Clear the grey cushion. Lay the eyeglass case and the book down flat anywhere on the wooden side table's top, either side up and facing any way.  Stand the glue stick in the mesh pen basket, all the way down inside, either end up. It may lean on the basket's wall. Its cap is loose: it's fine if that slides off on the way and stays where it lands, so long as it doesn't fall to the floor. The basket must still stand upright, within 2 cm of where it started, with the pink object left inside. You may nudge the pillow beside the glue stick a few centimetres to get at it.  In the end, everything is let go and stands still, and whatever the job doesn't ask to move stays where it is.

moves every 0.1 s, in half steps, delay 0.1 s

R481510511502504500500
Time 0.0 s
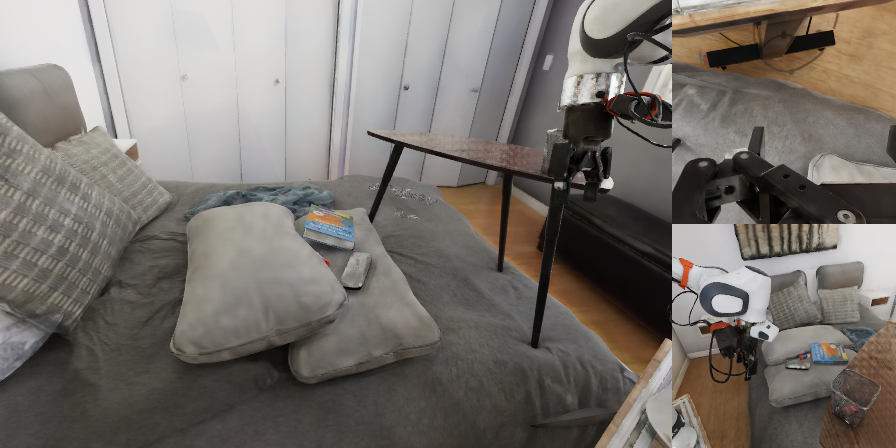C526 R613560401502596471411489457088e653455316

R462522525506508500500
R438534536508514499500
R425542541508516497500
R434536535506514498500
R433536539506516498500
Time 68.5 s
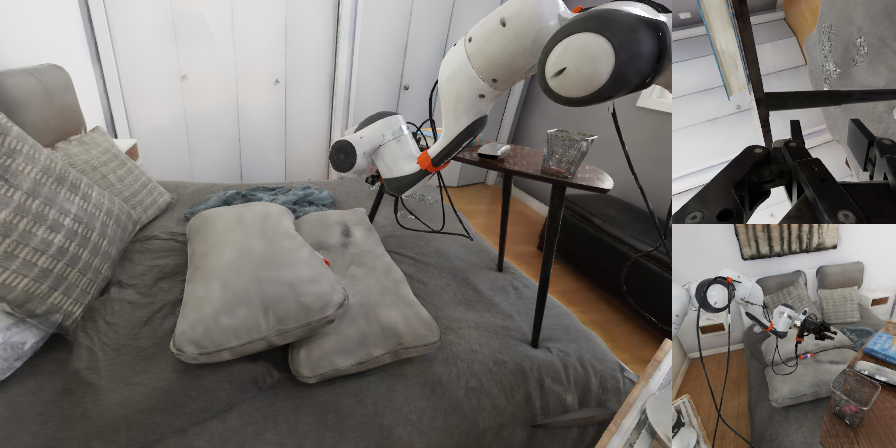C526 R542576509540529587466593485038e586496378

R468568450476504552500
R466568448476504552500
R466568448476504552500
R466568446476504552500
R466568446476504552500
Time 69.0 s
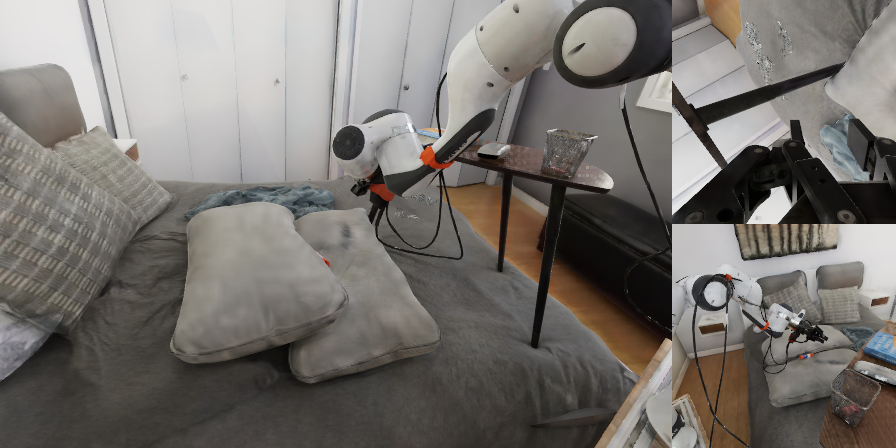C526 R533588499527551581439575473038e589492378

R466568448475504550500
R466566448475504550500
R464566448475506550500
R465566450475506550500
R465566450475506550500
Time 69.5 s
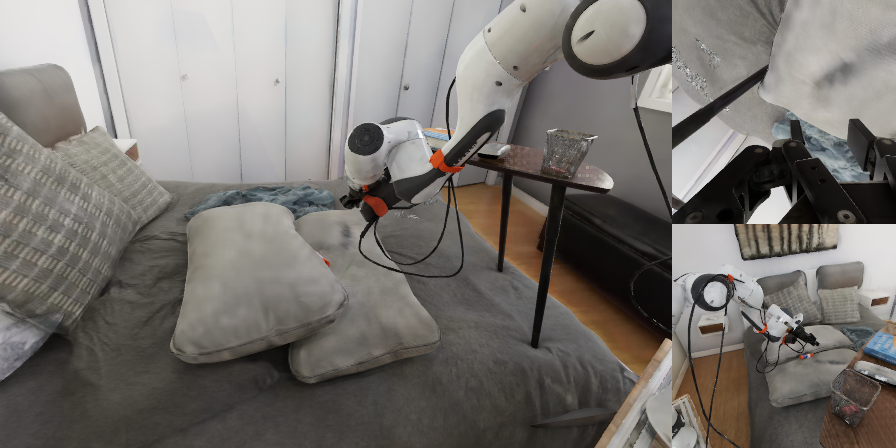C526 R524600489507568573420547463038e592490380

R465564452475506550500
R463566454477504550500
R461568459479504550500
R461570465481504545500
R468566474483504539500
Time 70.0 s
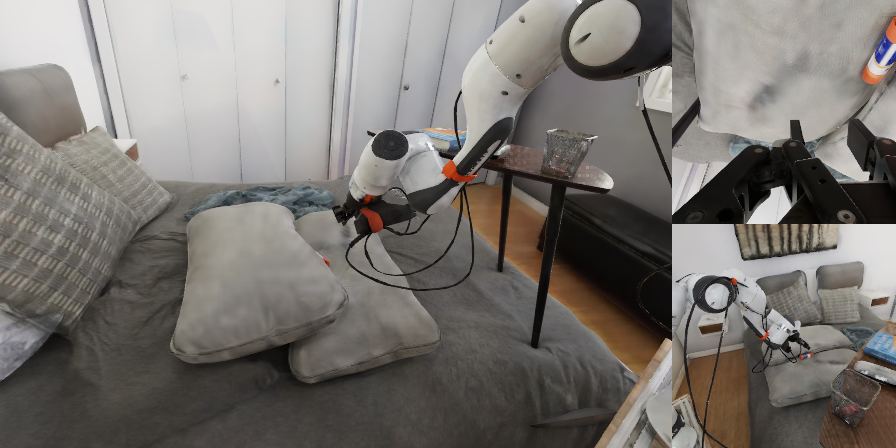C526 R514612476481577561409509459038e593492383

R471558484486504533500
R476540502492502523500e470546508
R475532510495502520500e468548504
R471528510497502518500
R469528510499502516500
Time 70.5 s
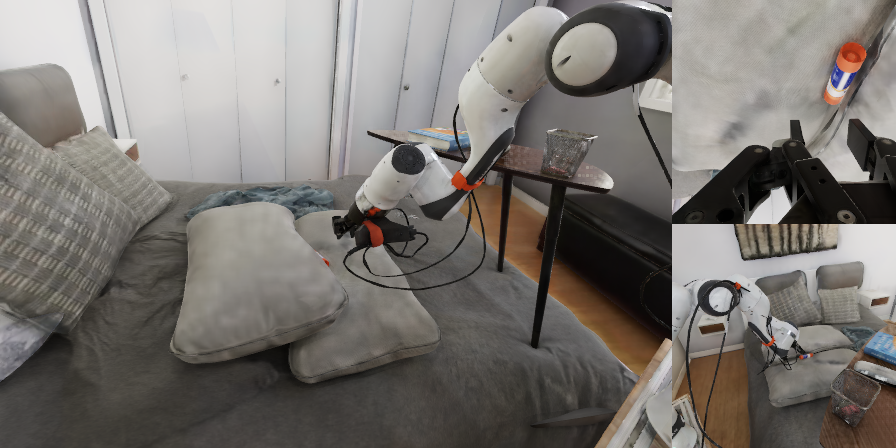C526 R512618470470578554408492461038e592495384

R471528512499500514500
R473528514499500514500
R475528512497500514500
R477526514495500514500
R481526517497502512500
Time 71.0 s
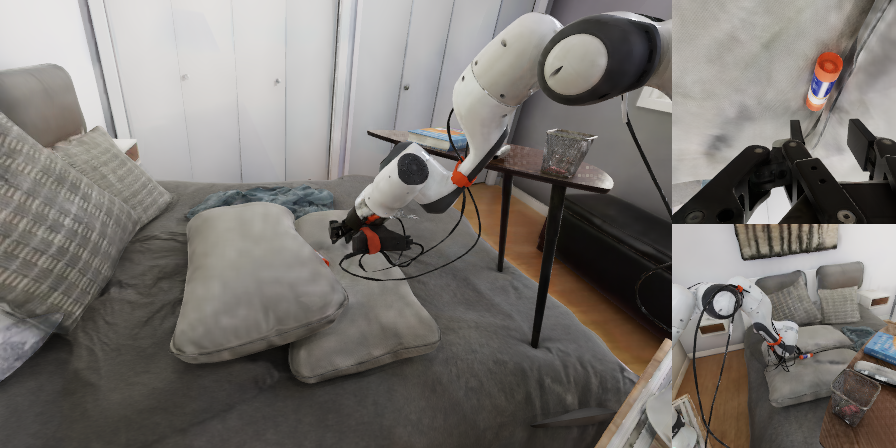C526 R509620467464577553409484461038e591498386

R486522523499502508500
R490520525500502506500
R490516525
R492516525
R492514527
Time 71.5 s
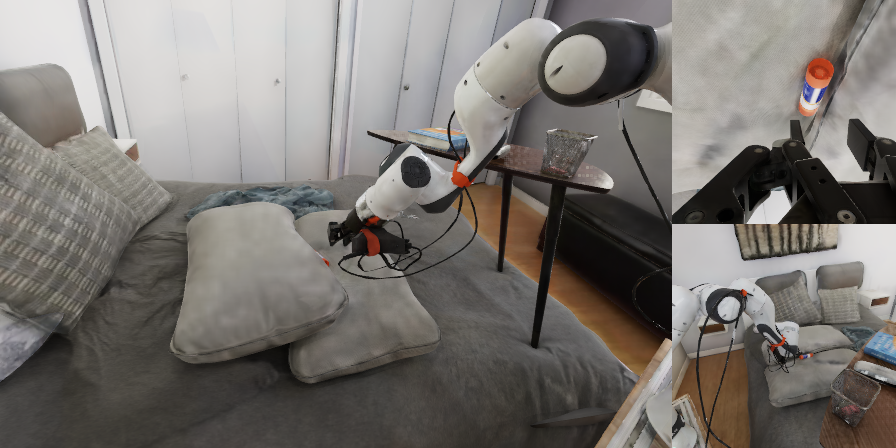C526 R508622466461577551410480461038e593500388

R494514526
R494514522
R495510516
R495506508
R496500504
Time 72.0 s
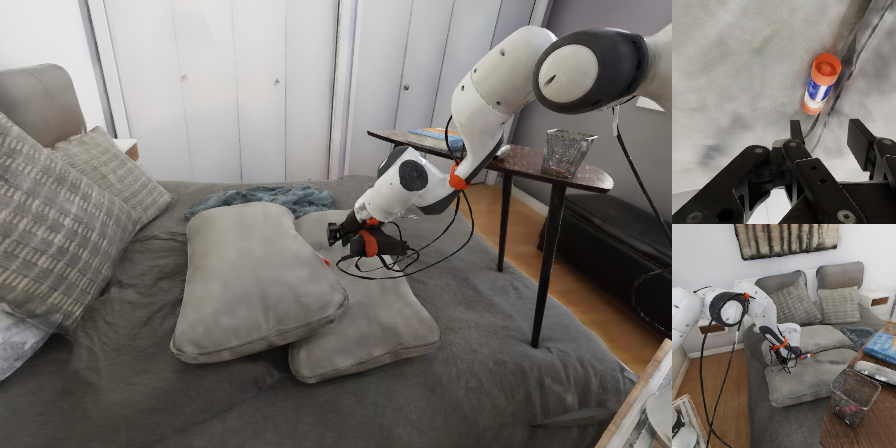C526 R507624469461576552410480461038e592503390

hold
R500496498
R502496496
R504498496
R504498496
R504498498
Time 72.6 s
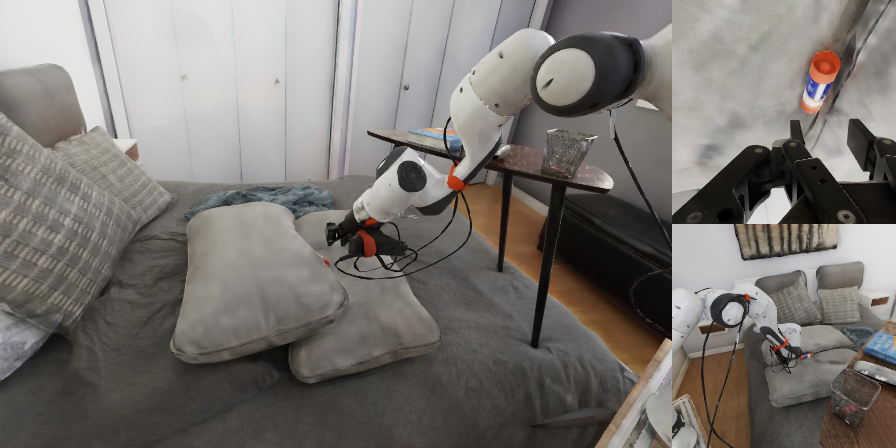C526 R506624470460575552410479461038e592504390

R504498498
R504498498
R504498498
R504498498
R504498498
R504498498
R504498498
R504498498
R504498498
R504496498
R502496498
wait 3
